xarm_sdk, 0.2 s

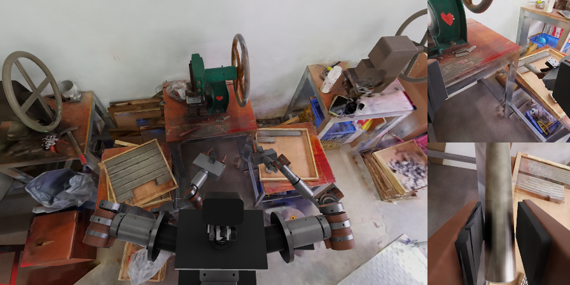R 530 -265 166, 70 8 -71, 24 -96 14, 21. L 392 5 406, 83 -44 -35, -47 -88 0, 71. Camera -127 24 1508, 47 0 -88, 1 -100 0
right.set_servo_cartesian([530.3, -265.1, 166.4, 169.1, -44.1, 21.7])
right.set_gripper_position(245)
left.set_servo_cartesian([392.1, 5.3, 406.2, 179.6, -69.7, -27.7])
left.set_gripper_position(844)

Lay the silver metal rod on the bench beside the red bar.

right.set_servo_cartesian([527.7, -237.5, 185.5, 166.5, -44.3, 32.5])
right.set_gripper_position(0)
left.set_servo_cartesian([393.1, 4.3, 404.2, 179.4, -69.6, -27.4])
left.set_gripper_position(849)
